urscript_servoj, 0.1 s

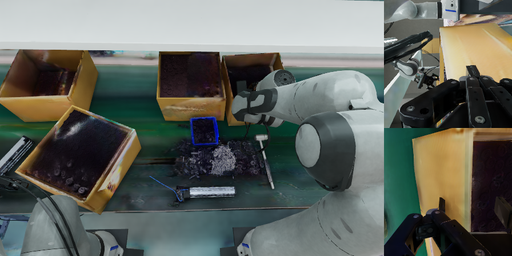R joints -1 10 1 -141 11 175 78, 584 -311 137, 41 2 -91, 91 4 41, 64. L joints 96 49 -33 -104 -6 67 64, 209 563 139, -13 -99 -11, 1 11 -99, 0. Camera -8 -11 942, 50 -4 -87, -2 -100 3
servoj([-0.0092, 0.1706, 0.0160, -2.4577, 0.1959, 3.0497, 1.3664]) # right
rq_move(68) # right
servoj([1.6789, 0.8527, -0.5734, -1.8067, -0.1098, 1.1627, 1.1092]) # left
rq_move(254) # left

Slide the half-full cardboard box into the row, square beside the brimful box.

servoj([0.0546, 0.1856, -0.0320, -2.4245, 0.1341, 3.0534, 1.4623]) # right
rq_move(255) # left
